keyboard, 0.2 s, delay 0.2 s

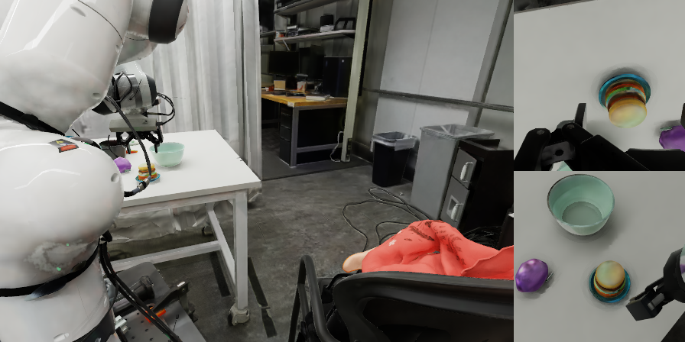R -413 318 991, -8 95 29, -98 -2 -19, 88. Camera 465, 0 37 93, 100 0 0

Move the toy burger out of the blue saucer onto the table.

> a6 f7 w7
